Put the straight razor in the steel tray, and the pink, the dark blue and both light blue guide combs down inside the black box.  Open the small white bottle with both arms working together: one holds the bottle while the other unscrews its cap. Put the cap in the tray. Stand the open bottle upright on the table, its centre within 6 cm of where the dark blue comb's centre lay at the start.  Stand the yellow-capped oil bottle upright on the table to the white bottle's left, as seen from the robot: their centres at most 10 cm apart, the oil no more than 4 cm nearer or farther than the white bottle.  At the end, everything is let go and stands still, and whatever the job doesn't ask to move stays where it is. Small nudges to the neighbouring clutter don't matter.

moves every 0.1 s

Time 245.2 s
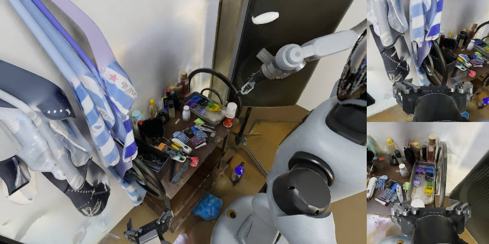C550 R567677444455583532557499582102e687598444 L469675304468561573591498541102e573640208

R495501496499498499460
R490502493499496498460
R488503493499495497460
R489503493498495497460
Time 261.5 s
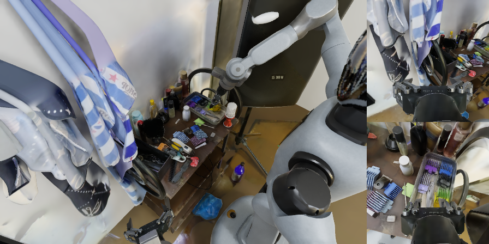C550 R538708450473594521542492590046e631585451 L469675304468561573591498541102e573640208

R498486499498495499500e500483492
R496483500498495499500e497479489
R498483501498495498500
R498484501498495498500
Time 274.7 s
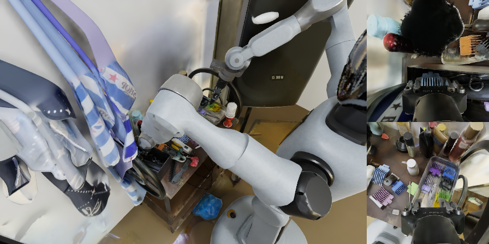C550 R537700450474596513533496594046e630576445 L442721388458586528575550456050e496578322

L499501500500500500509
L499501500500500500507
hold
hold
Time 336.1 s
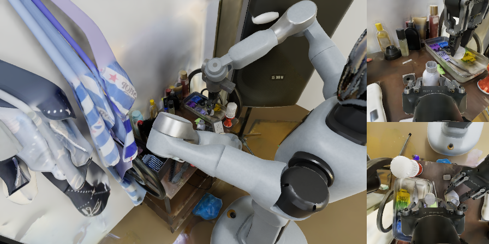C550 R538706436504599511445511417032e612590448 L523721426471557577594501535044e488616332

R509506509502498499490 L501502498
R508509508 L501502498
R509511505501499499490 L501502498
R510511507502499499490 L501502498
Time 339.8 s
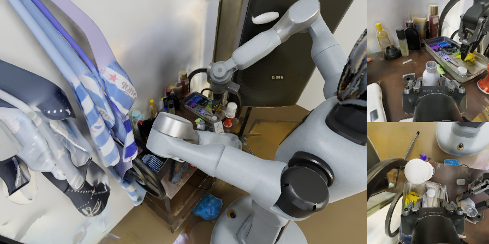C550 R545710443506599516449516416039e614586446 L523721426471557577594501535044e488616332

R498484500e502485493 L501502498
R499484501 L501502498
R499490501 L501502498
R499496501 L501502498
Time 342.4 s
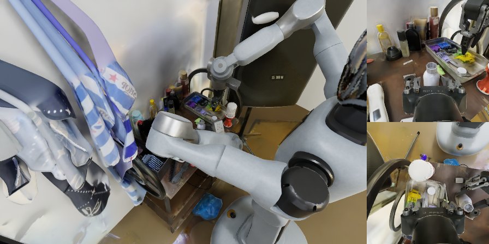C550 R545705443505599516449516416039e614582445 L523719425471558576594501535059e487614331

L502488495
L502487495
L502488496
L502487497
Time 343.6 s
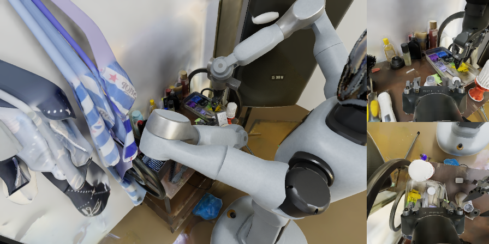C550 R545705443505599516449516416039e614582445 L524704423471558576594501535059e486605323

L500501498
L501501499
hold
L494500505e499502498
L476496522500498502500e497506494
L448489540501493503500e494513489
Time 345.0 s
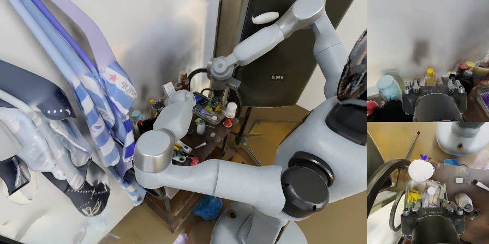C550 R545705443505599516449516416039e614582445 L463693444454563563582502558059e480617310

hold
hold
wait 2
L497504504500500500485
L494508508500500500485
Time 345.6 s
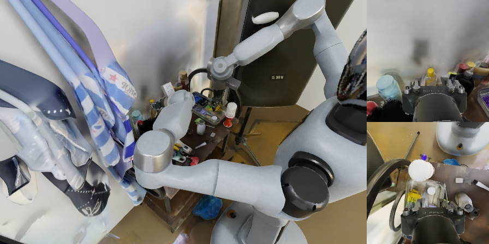C550 R545705443505599516449516416039e614582445 L462694445454563563581501558051e481617311

L493509510500500501489
L493509509e503495513
L493509510e504493514
L491507511
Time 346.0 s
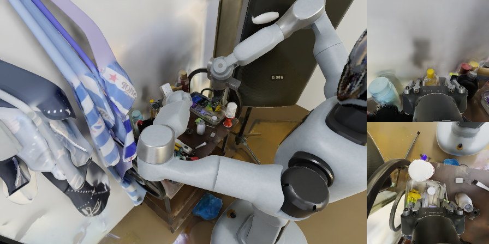C550 R545705443505599516449516416039e614582445 L460698449454563563582502558044e482617316

L490507510
L494505506
L495506506e503494509
L495508509e504494513
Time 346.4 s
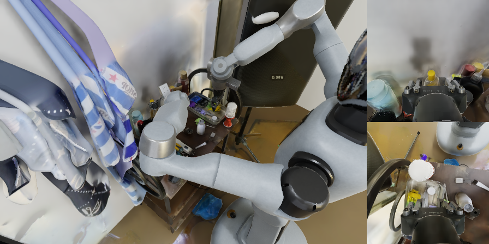C550 R545705443505599516449516416039e614582445 L457701452454563563582501558044e483617319

L493507510
L494503507
L497503504
L499502503
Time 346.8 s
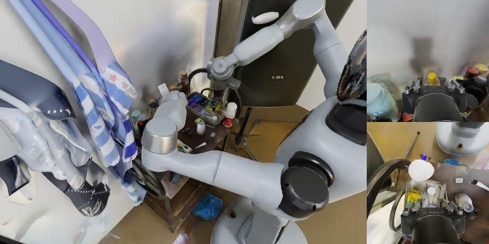C550 R545705443505599516449516416039e614582445 L455702454454562563581502558044e484617322

L500502502500501500463e502493505
L501501502500501500463e502493505
L499498502500500501475
L500498502500500500485
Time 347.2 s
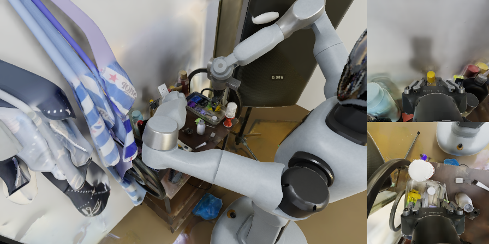C550 R545705443505599516449516416039e614582445 L455703454454563563582502558023e484615323

L500498502501500500485
L500498502501500500485
L501492500
L502487498
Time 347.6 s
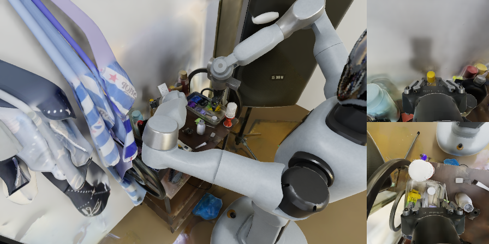C550 R545705443505599516449516416039e614582445 L456701454454562563582501558023e484615323

L503485496
L504487495
L505487496
L505486496e500487496
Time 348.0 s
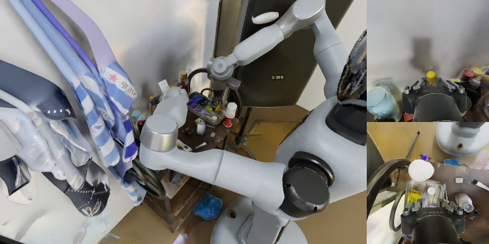C550 R545705443505599516449516416039e614582445 L457696453454562563582501558023e484611320

L504491497e501490498
L503491497
L503490495
L503487495
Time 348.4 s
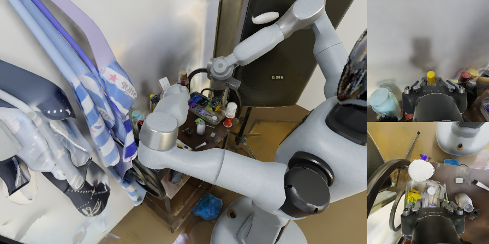C550 R545705443505599516449516416039e614582445 L458691452454562563582501558023e484608319

L504486496
L505487496
L505486496
L504491497
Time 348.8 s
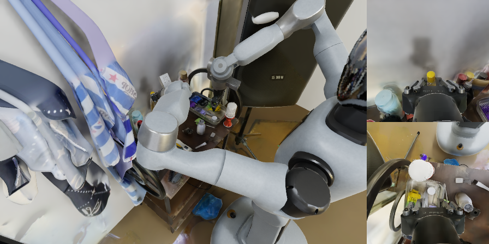C550 R545705443505599516449516416039e614582445 L459685451454562564582501558023e483605317

L502497498
L501501498
L500501498
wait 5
L504501498e500499500
L516503494500500502490e500498499
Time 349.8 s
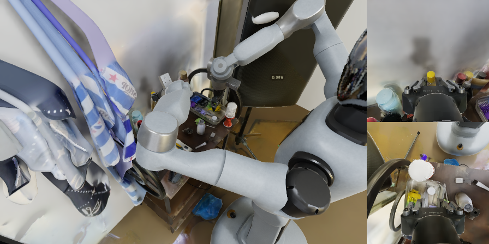C550 R545705443505599516449516416039e614582445 L461685449453562563581502558023e483604316

L533505488500501503490e500497498
L551508481500503502490e500495496
L561508471501503501490e500494494
L566509461e500494494
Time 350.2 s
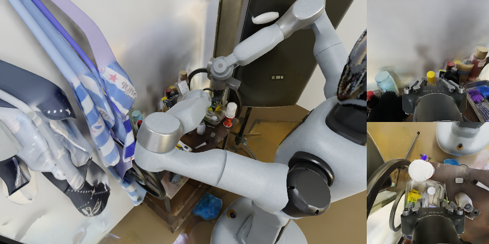C550 R545705443505599516449516416039e614582445 L479687439452560564581504558023e483602314

L570510453e500494495
L567509448e500494495
L561508446499501498490e500495495
L551507448499500496490e500496495
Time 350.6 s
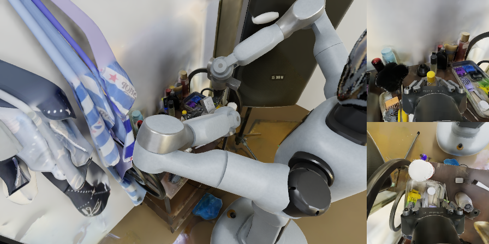C550 R545705443505599516449516416039e614582445 L502690418452561564581503558023e483600312

L540504458499501497490e500496496
L524502473e500497497
L511501490e500499499
L503500499
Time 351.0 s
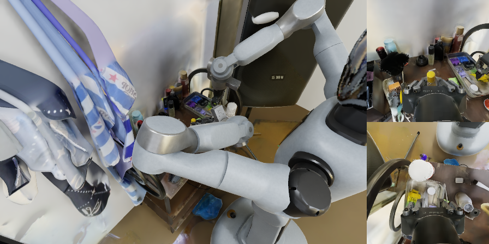C550 R545705443505599516449516416039e614582445 L511691409454562563582502558023e483599312

hold
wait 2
L500505501
L500512501
L500516499
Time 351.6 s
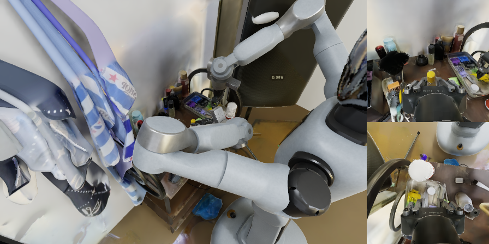C550 R545705443505599516449516416039e614582445 L511694409454562564582502558023e483601313

L501515500
L501515500e502503509
L501515500e502502509
L500513500
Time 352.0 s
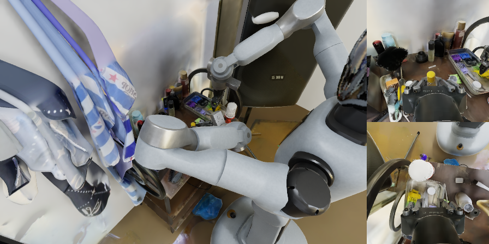C550 R545705443505599516449516416039e614582445 L511699409454562564582502558023e484603316

L500513500
L500509500
L501505500
L501501501500500499522
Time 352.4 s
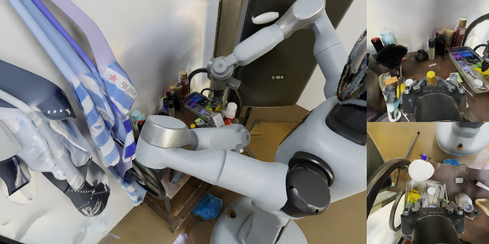C550 R545705443505599516449516416039e614582445 L511702409454562563582502558024e484604317

L501501501500500499522
L500501500500500500517
L499501500499500500505
L500502499
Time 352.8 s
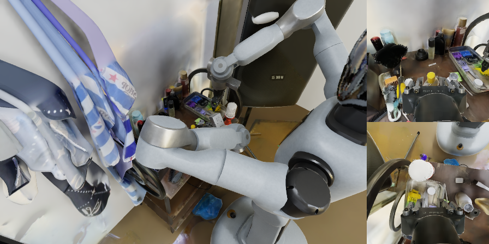C550 R545705443505599516449516416039e614582445 L511702409454563563582502558043e484604317

hold
hold
L501494498
L503489497
L503486496
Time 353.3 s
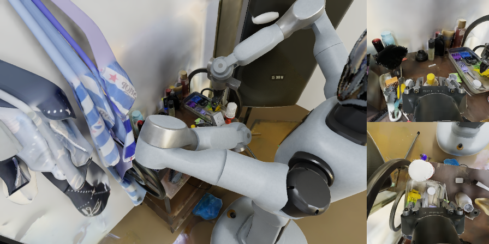C550 R545705443505599516449516416039e614582445 L511700409454563563582502558043e484603316

L504486495
L503486495
L503490497
L502490496
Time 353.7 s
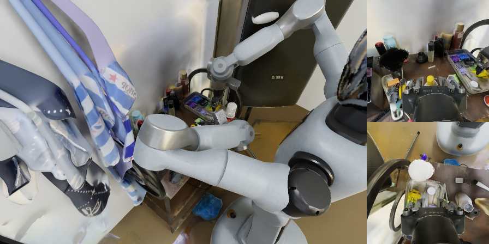C550 R545705443505599516449516416039e614582445 L512695407454563563582502558043e484600314

L503488495
L504486495
L504486495
L503486495e504483496
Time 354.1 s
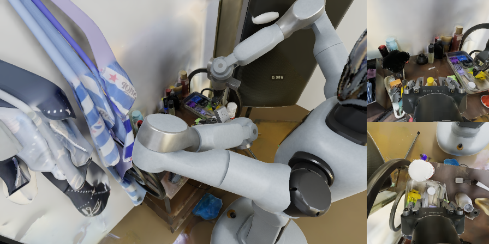C550 R545705443505599516449516416039e614582445 L513689405454563563581501558043e484597311

L502490497e505484499
L502495499
hold
hold
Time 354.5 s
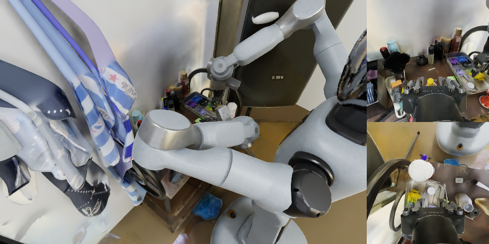C550 R545705443505599516449516416039e614582445 L514687405454562563582501558043e485593311

hold
hold
hold
hold
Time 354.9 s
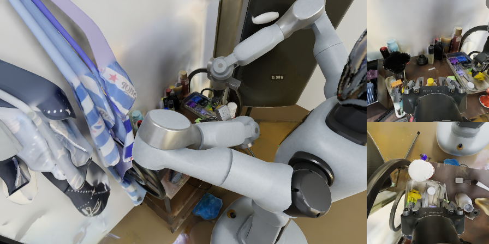C550 R545705443505599516449516416039e614582445 L514687405454563563582502558043e485593311

hold
hold
hold
hold
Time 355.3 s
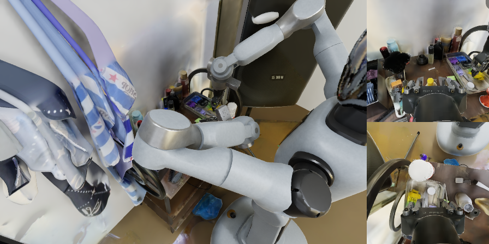C550 R545705443505599516449516416039e614582445 L514687405454563563582502558043e485593311

hold
hold
hold
hold
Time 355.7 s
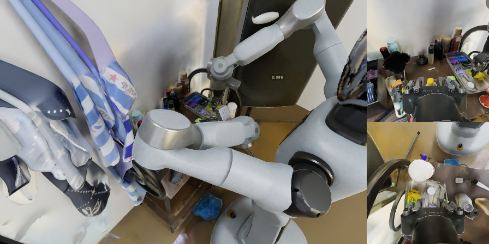C550 R545705443505599516449516416039e614582445 L514687405454563563582502558043e485593311

done
